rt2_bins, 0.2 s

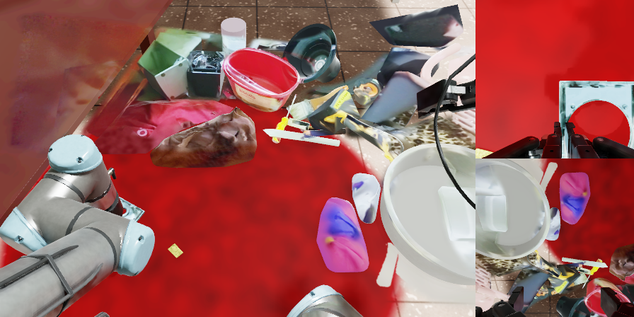R 374 -318 429, 47 0 -89, 1 100 0, 88. L 315 289 56, -5 3 -100, 47 88 0, 8. Camera -4 -1 820, 59 2 -81, 2 -100 0

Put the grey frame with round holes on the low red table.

0 128 128 128 128 128 128 0 128 128 128 128 128 128 254
